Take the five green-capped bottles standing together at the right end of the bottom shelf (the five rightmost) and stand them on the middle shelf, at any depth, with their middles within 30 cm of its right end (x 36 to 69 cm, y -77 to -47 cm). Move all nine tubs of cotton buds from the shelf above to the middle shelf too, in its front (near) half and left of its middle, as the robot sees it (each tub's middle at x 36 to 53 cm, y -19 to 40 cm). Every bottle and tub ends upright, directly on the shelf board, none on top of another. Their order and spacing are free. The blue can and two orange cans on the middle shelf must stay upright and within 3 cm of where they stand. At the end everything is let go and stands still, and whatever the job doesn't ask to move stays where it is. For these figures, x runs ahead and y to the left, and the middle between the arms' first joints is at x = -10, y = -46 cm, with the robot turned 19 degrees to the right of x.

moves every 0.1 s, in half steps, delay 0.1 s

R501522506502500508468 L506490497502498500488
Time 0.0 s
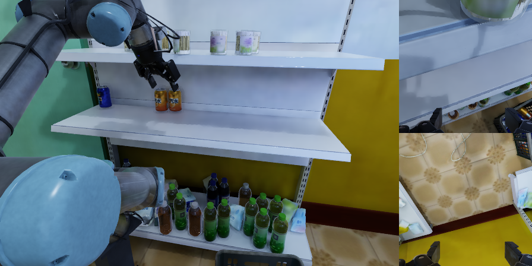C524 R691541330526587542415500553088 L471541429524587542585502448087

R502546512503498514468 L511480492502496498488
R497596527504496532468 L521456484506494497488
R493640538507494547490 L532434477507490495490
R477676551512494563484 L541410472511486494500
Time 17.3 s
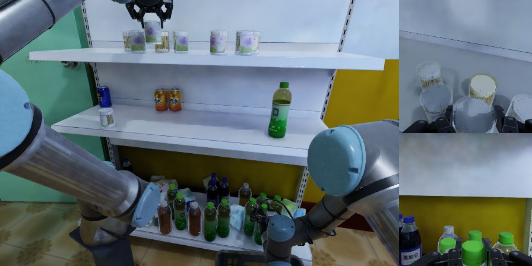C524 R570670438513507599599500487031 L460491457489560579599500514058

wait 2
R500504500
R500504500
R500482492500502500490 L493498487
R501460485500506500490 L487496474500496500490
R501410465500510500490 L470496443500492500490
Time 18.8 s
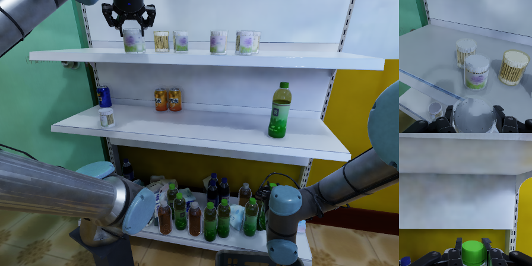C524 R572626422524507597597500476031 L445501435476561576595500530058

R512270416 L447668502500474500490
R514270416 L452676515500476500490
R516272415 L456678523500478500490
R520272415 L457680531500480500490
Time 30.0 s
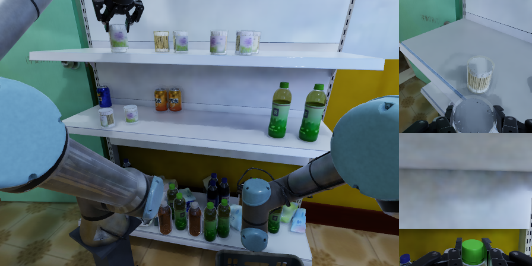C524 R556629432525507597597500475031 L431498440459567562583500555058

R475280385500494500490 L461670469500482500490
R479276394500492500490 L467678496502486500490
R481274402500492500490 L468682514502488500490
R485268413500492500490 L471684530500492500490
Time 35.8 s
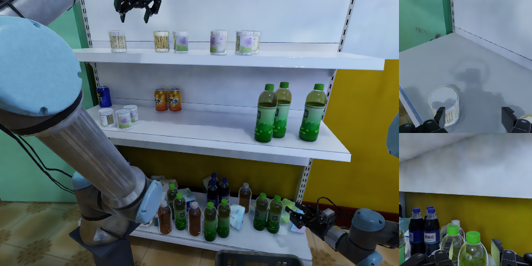C524 R600673437454507588589500546057 L441487467456563563582500557079

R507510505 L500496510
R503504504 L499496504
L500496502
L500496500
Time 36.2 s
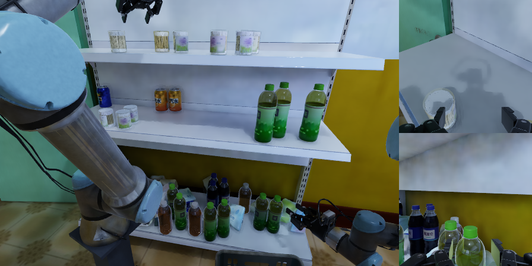C524 R601674437453507588588500547057 L441487468455563563582500558079

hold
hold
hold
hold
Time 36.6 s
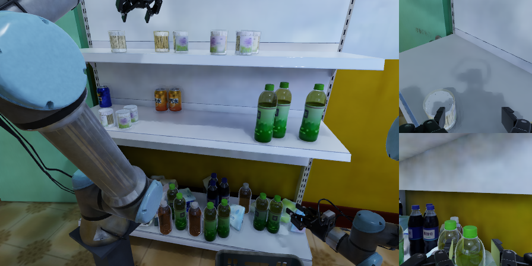C524 R601674438454507588588500547057 L441486468455563564582500558079

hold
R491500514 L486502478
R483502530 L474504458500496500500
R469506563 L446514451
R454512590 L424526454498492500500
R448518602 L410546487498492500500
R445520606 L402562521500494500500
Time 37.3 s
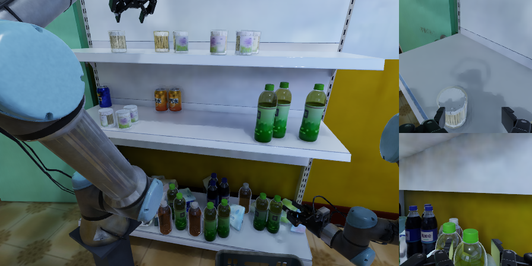C524 R596675447454507588588500547057 L433489463453563562580500560079

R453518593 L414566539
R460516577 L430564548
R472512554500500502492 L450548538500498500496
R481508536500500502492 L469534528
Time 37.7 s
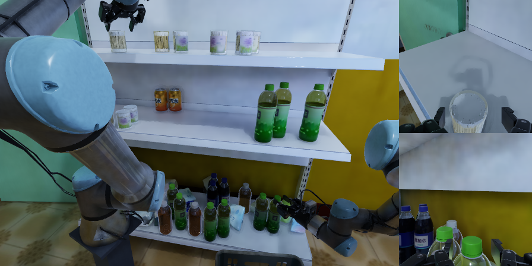C524 R592677456454507588588500547057 L425495467453563562579500561079

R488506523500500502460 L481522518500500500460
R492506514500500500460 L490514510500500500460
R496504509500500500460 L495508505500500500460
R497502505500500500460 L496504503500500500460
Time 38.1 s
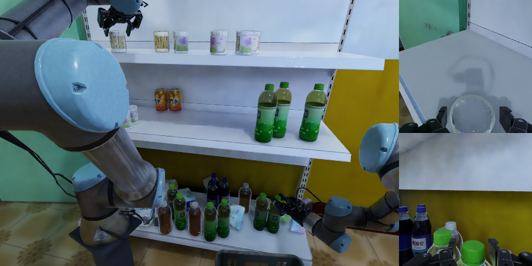C524 R590677459454507588589500547034 L423498469453563562579500561060

R498492502500500500467 L498490502500500500460
R500482500500500500470 L500478500498500500460
R500466500500500500470 L500460500498500500460
R500448500500500500470 L500444500498500500460
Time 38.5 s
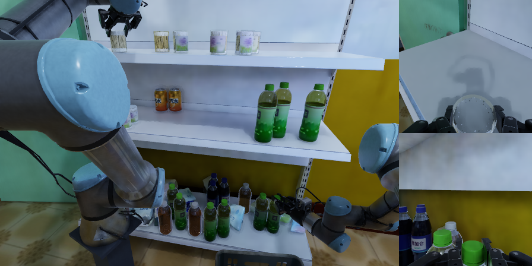C524 R590676458454507588589501546031 L423496470453563562579500561058

R500454502 L500452500
R500464502 L500464500
R500478502 L500478500
R500488502 L500490500
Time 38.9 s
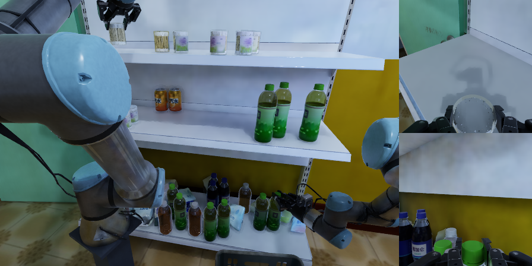C524 R590671459454507588589501546031 L423491470452563561579500561058

R500492502 L500496500
R500494502
R500496502
L500504500
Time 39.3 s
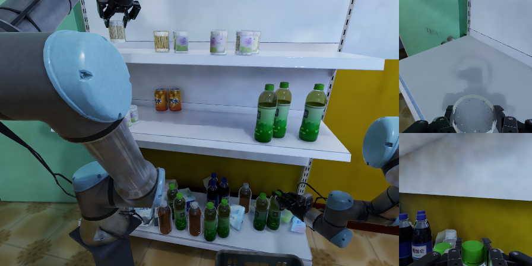C524 R590671459454507588589501546031 L423490470452563561579500561058

L500504500
L500504500
hold
hold
